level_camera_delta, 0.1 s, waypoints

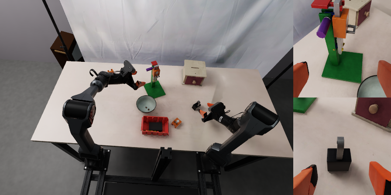R 379 870 490, -41 50 76, 85 -10 52, 69. L -31 728 607, 74 50 45, 52 -1 -85, 90. Camera 943, 2 84 54, 100 -2 0

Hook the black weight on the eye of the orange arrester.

R503517493495496510501 L500500500500501499499
